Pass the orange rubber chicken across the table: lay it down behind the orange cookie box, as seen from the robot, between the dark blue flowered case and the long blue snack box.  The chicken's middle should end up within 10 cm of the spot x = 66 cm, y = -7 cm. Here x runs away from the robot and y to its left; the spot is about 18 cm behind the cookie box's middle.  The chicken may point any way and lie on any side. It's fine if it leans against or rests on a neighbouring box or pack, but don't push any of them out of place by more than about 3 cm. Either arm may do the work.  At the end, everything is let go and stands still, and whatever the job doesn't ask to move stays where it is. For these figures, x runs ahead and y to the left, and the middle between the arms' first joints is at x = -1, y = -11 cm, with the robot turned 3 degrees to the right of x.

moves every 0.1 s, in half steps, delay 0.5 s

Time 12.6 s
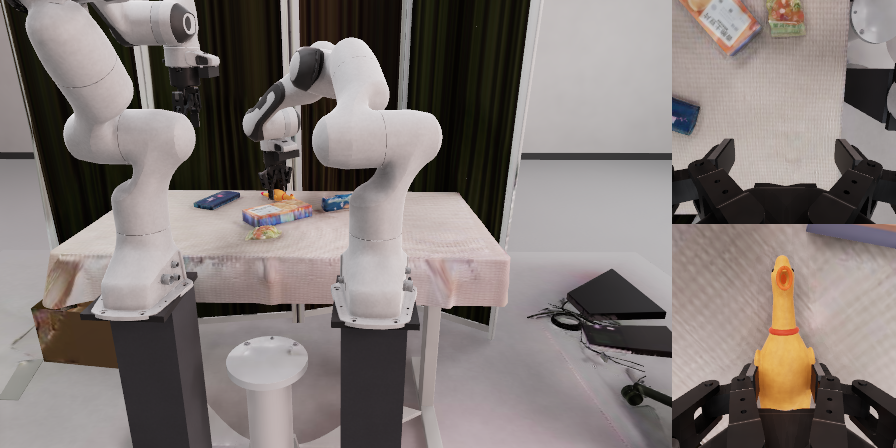C520 R452623661502600499432501426039e503516564 L407553578500600500494500400085e399469459

R490504501
R490504501
R490504501501500504529
R490504501501500504529
R490504501501500504529
R493502498499500502522
R496500499499500502513
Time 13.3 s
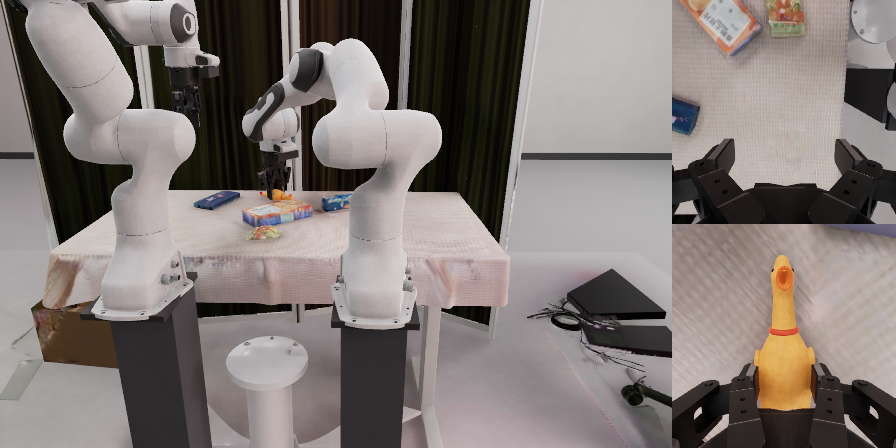C520 R452624662502600500432501426039e503517564 L407553578500600500494500400085e399469459

R496498499
R498496499
R498496499
R497496497
R497496497
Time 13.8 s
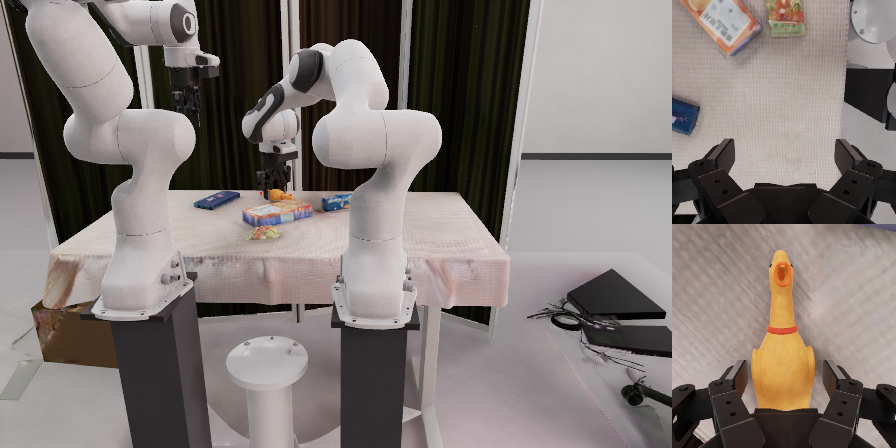C520 R451625662501600500433501426068e503517564 L407553578500600500494500400085e399469459

R497496497
R497496497
R497496497
R497476497499500502517
R497456497499500502517
R499418496498500501513
R500384492498498501505
R504366486
R507360481495498497500
R509384479493496498500
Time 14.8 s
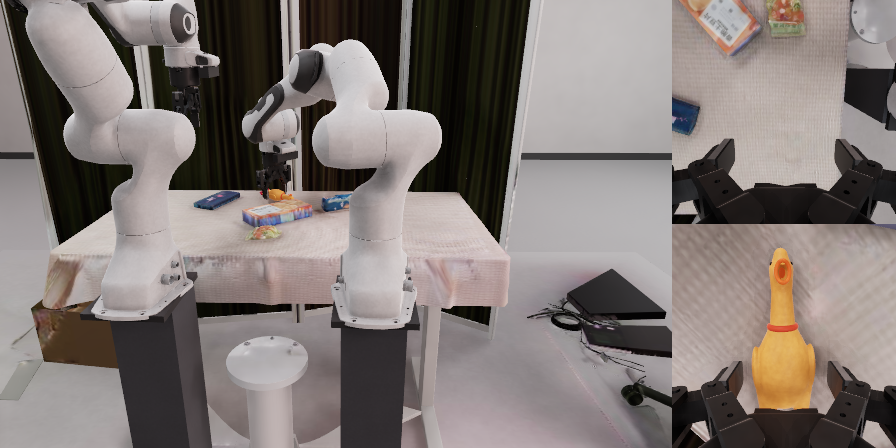C520 R450624663501600500432501427076e503517564 L407553578500600500494500400085e399469459

R510410476493496498500
R510448478493496498500
R510476478493496498500
R510492478493496498500
R509496479493496498500
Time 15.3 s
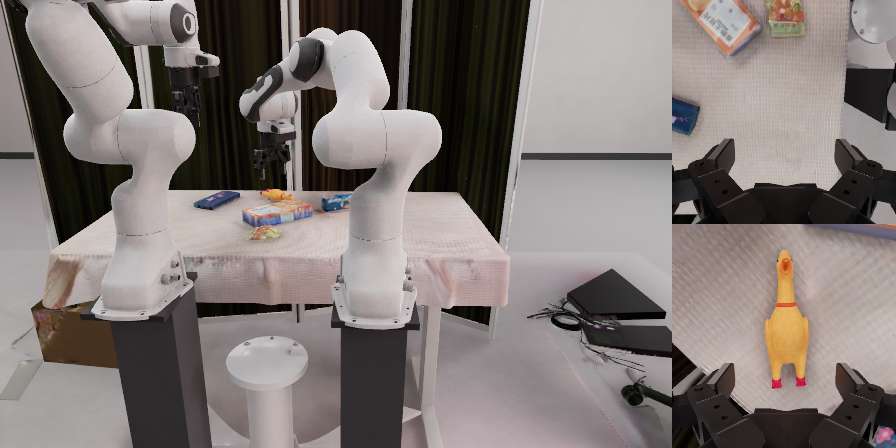C520 R449603665499600503431502427085e503510561 L407553578500600500494500400085e399469459

R509496481494496500500
R509496481494496500500
R509496481494496500500
R509496481494496500500
R509496481493496498500
